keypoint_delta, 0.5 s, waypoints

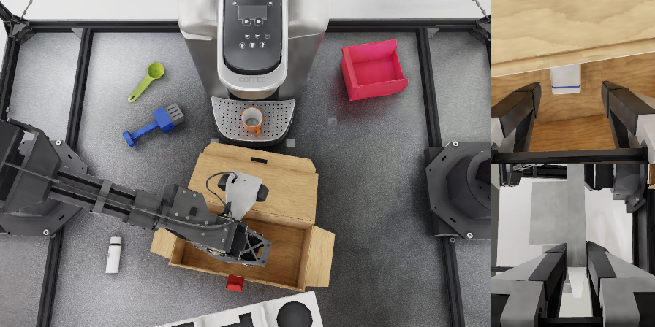R 93 573 -133, -78 -1 63, 0 100 2, 13. L -45 778 49, 2 100 -1, 95 -2 -31, 46. Camera 815, -2 96 27, 100 2 0

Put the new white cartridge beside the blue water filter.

R500500500500513501500488500 L500524504492500502500498499
